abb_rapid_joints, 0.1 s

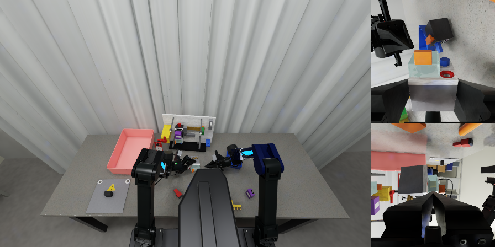R joints 5 127 69 -25 -69 -87, 356 -45 147, -6 95 -30, -100 -7 -4, 0. L joints -11 120 45 36 50 -46, 379 41 137, 34 -84 -41, 1 44 -90, 62. Camera -105 74 996, 70 1 -72, -1 -100 -1
T_ROB_R: MoveAbsJ [4.8,126.9,69.3,-25.1,-69.2,-86.8], vmax, fine, tool0;
T_ROB_R: g_MoveTo 0.0;
T_ROB_L: MoveAbsJ [-11.0,120.5,45.2,36.1,50.2,-46.3], vmax, fine, tool0;
T_ROB_L: g_MoveTo 62.1;

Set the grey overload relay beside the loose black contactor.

T_ROB_L: MoveAbsJ [-11.5,113.5,46.6,23.7,51.2,-42.1], vmax, fine, tool0;
T_ROB_L: g_MoveTo 21.4;
